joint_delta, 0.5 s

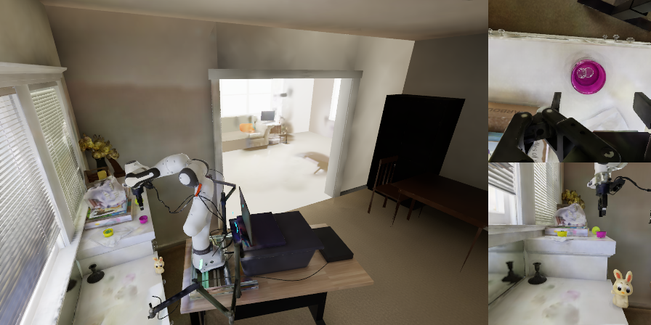R joints -27 -15 -3 -127 -2 112 -49, 402 -247 126, -2 -1 -100, -34 94 0, 81. Camera -70 1235 1011, -16 -91 -37, -98 18 0

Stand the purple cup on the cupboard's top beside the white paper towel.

R500496500496500501499499
